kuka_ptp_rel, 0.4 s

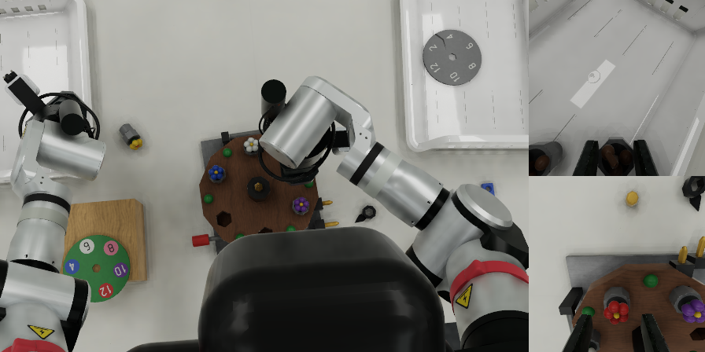R joints -58 -20 42 -73 -38 88 45, 364 -57 111, 0 0 -100, -100 -8 0, 45. L joints -45 28 -15 -46 3 40 28, 495 382 53, 52 30 -80, 60 -79 10, 30. Camera 134 10 1181, 18 -1 -98, -7 -100 0

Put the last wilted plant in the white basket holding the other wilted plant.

R: GRIP(45.8)
L: PTP_REL {A1 -0.09, A2 -0.04, A3 0.00, A4 0.18, A5 -0.05, A6 -0.09, A7 -0.07}
L: GRIP(42.3)
